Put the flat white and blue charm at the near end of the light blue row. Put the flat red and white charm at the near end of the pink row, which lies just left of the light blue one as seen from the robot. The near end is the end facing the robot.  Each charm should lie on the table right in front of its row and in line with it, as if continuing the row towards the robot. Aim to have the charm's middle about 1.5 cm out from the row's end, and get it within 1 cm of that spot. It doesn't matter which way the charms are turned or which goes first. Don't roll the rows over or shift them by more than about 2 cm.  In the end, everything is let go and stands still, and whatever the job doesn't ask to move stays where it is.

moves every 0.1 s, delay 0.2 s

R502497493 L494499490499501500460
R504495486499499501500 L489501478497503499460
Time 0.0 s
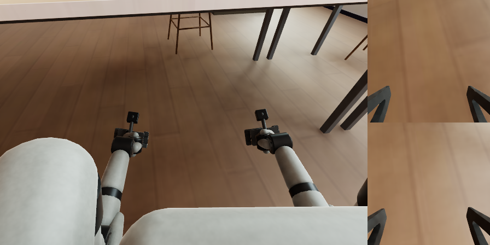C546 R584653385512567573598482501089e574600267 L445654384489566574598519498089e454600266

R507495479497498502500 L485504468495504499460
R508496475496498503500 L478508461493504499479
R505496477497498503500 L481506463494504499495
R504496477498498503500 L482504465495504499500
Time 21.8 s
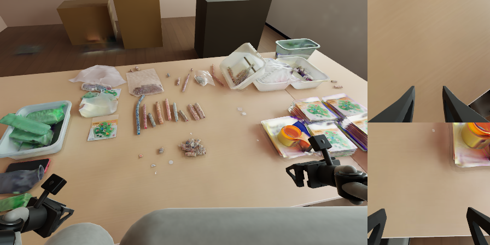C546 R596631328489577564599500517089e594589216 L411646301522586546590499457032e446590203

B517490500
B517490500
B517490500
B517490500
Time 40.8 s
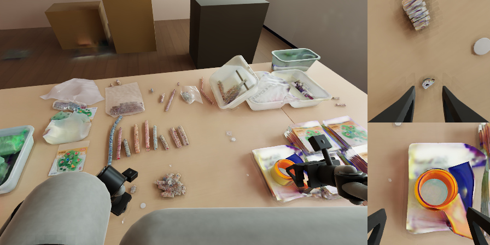C546 R596631328489577564599500517089e594589216 L444668310502600501589499455031e429591238

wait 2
L499502500
L499505499
L499507498499500501500
L499507498
L500506500
L503507500
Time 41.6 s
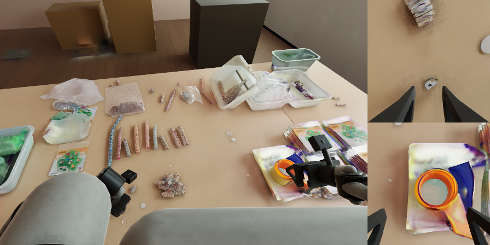C546 R596631328489577564599500517089e594589216 L442670309501600500589499455031e429592238

L503506500
L503505500
L503504501
L500500500
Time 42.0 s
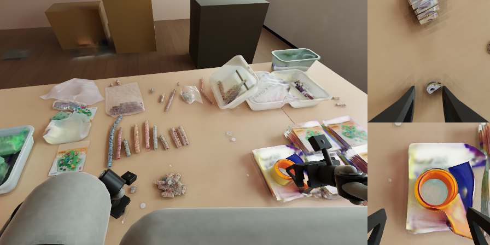C546 R596631328489577564599500517089e594589216 L442673309500600500589500455031e430592238

hold
L501499500
L503499500
L503498499
L503499498
L503499499
L502499499
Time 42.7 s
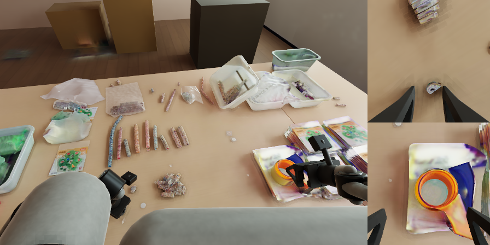C546 R596631328489577564599500517089e594589216 L442673309500600500589500455032e430592238

L502499499
L502499499500500500474
L502500499500500500474
L502500499500500500488
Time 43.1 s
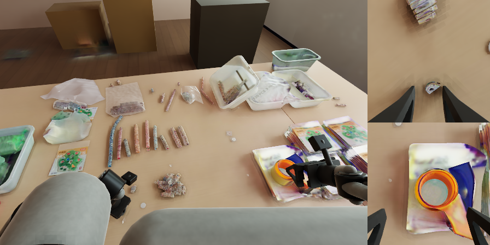C546 R596631328489577564599500517089e594589216 L442672309501600500589500455025e430592237

L501500499500500500505
L500500500500500500505
L500500500500500500505
L500493500500500500505
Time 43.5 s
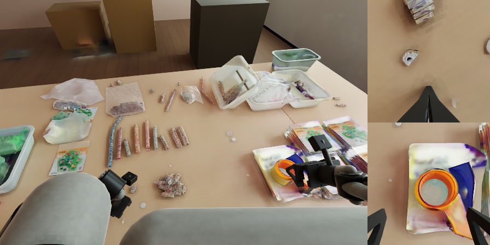C546 R596631328489577564599500517089e594589216 L443673308501600500589499454000e430592237

L500487500500500500505
L506476513503496499505
L512469525505493498505
L519476534507493497505
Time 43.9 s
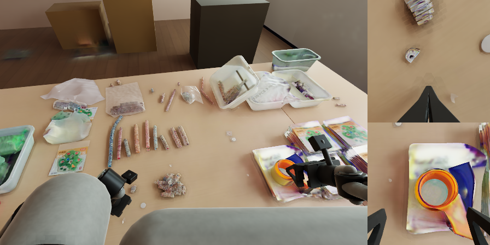C546 R596631328489577564599500517089e594589216 L443669309500600501589501455000e430592238

L518485538507494497505
L516492532505494498505
L517496530504494498505
L518497533505494498505
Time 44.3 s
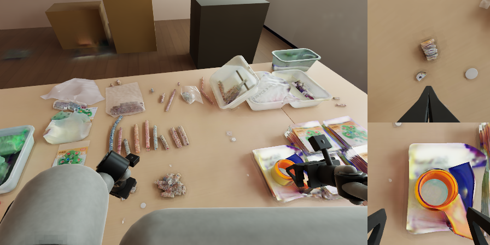C546 R596631328489577564599500517089e594589216 L448660322502599510593502464000e434595244

L518498532505494498505
L520499532505495497505
L518500534505495498505
L517500534505495498505
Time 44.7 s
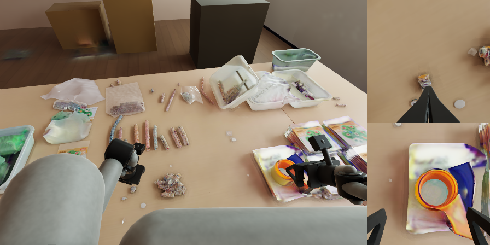C546 R596631328489577564599500517089e594589216 L455660334504599517596501472000e442599252

L518501535506495498505
L518503535506494498505
L517503533505495498505
L516504534506495498505
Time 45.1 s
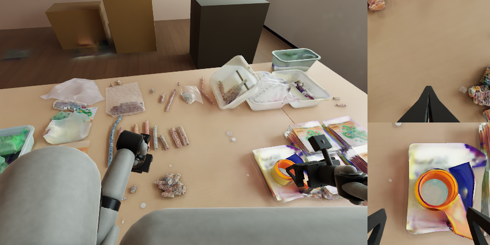C546 R596631328489577564599500517089e594589216 L461661347504597523598501480000e452602260

L513505536506494498505
L512506531505494498505e517495521
L507501521504497499505e507495514
L504503517502499499505
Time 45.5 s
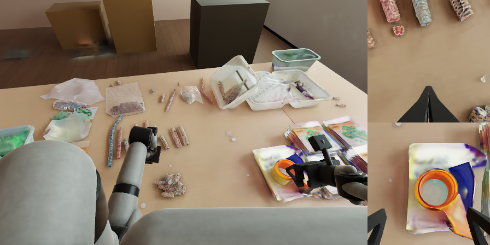C546 R596631328489577564599500517089e594589216 L467664359504595530599500487000e462602268

L502507516501499499505
L502507515501498499505
L502504513502499499505
L502503511501499500505
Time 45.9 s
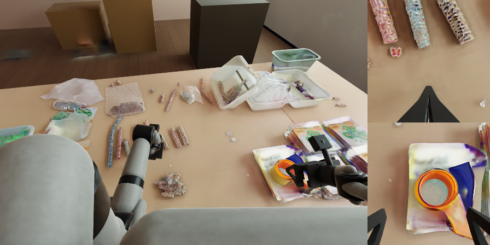C546 R596631328489577564599500517089e594589216 L469667366504594532599499489000e465600273

L501503509500499500505
L501502509501499500505
L500501509502499500505
L499502508501499500505
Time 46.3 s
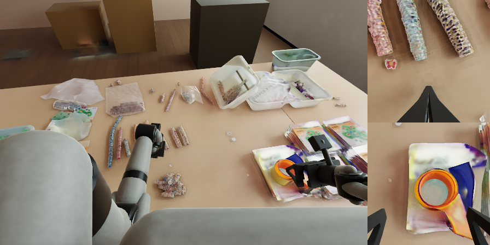C546 R596631328489577564599500517089e594589216 L470669369505594533599499489000e467598277

L499502507500499500505
L499499505501500500505
L499498504501500500505
L499500501500500500505
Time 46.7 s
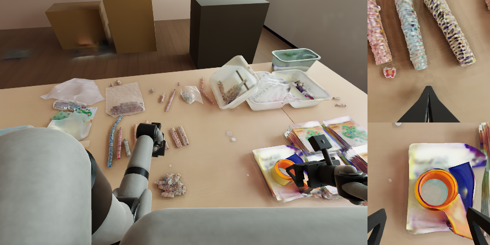C546 R596631328489577564599500517089e594589216 L470671371505594533600498490000e467597279

L500499502500500500505
L499499502501500500505
L499499501501500500505
L500499500500500500505
L500499501500500500505
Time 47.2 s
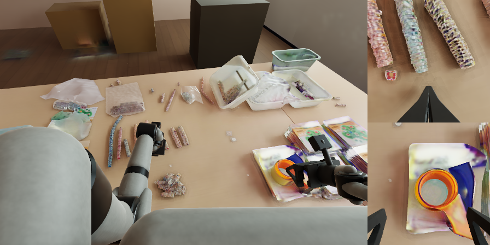C546 R596631328489577564599500517089e594589216 L470670372505594534599499490000e467597279

L500500500500500500505
L496487489498506501532
L492475479495513503532
L487476472494516504518
L485485469494515503500
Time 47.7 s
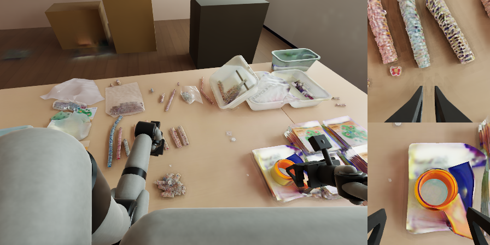C546 R596631328489577564599500517089e594589216 L469666370505594533599500485021e464597278

L487492477496510502500
L487495474495510502500
L489495467494513502500
L489496475495510502500
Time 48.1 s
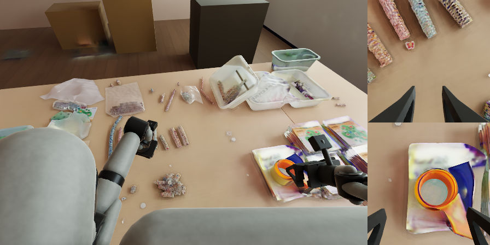C546 R596631328489577564599500517089e594589216 L463659361506596527594504467031e448595272

L485499474495510503500
L488498467494514502500
L489497475495511502500e470478493
L486500475495510503500e472476494
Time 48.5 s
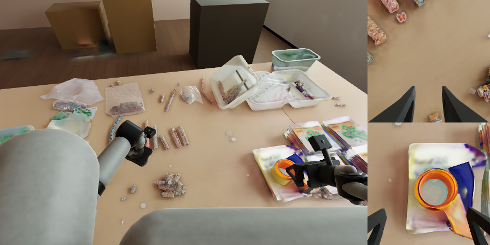C546 R596631328489577564599500517089e594589216 L459657350506598520588504452031e436590267

L485500470495513503500
L485498477497510503500
L486502475496510502500
L488505469494513502500
